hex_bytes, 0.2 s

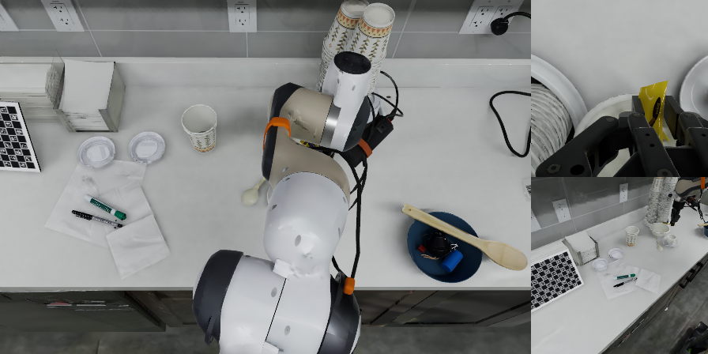R 163 977 553, 0 100 -2, -69 -2 -72, 24. Camera 1075, 1 89 46, 100 -1 0

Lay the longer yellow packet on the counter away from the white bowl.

94585F7FF7F480589FFFF
